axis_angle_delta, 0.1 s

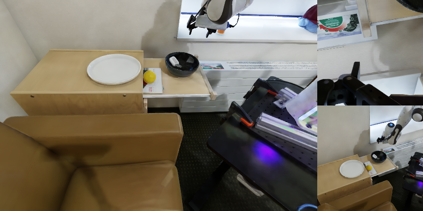R 577 -131 165, 35 -28 -89, 75 66 9, 84. Camera 110 614 492, 48 -49 -73, -68 -74 5

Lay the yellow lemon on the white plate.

position: -0.9 7.3 -0.3; rotation: 0.89 0.27 0.36 10.2; gripper: 8.4
